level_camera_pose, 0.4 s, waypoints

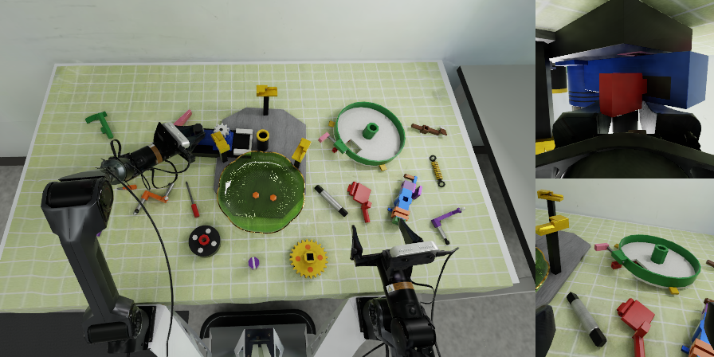R 277 706 195, -8 24 97, 98 -14 12, 102. L -177 792 497, 72 26 64, -66 -1 75, 26. Camera 868, 3 91 41, 100 -3 0
R569677299492524597598486512102 L456698374572526564434499575026

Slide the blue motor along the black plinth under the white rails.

L456698374572526565433499574000
